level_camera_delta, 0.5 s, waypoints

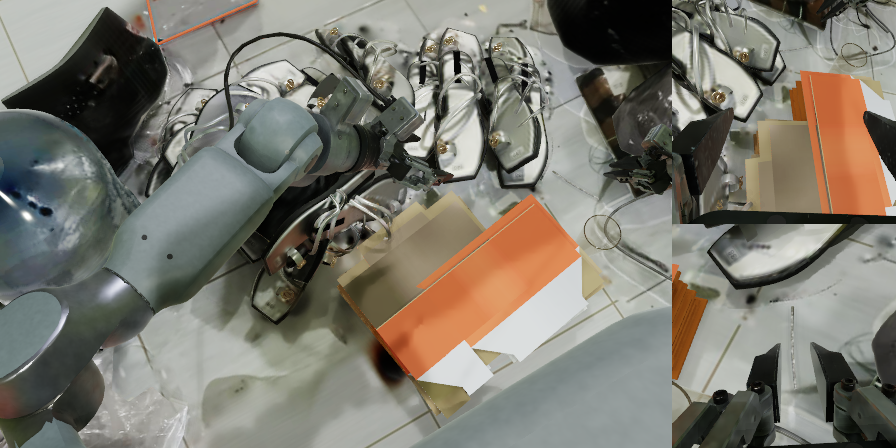R 494 1078 478, -49 81 33, 56 1 83, 21. L 145 888 414, 72 65 23, 50 -26 -83, 85. Camera 1191, 0 94 33, 100 0 0

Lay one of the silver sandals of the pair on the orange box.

R500500500500500500501 L339537534492478541501
